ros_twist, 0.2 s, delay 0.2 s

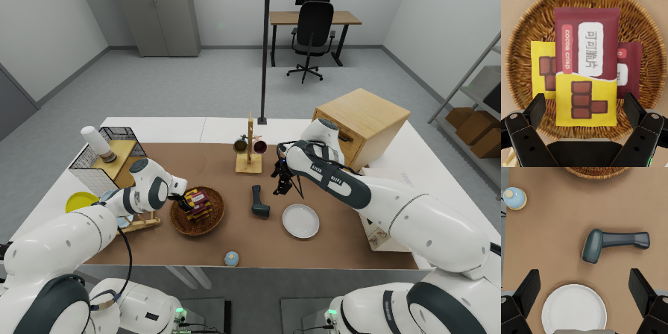R 415 -72 267, -3 41 -91, 100 3 -1, 87. L 419 328 123, 15 -21 -97, -84 -54 -1, 87. Camera -81 17 964, 65 1 -76, 1 -100 -1

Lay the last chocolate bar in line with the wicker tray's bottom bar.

right_twist: {linear: {x: 0.002, y: 0.000, z: 0.000}, angular: {x: 0.00, y: 0.00, z: 0.00}}
right_gripper: {position: 0.088}
left_twist: {linear: {x: -0.008, y: 0.015, z: 0.086}, angular: {x: 0.00, y: 0.00, z: 0.00}}
left_gripper: {position: 0.088}
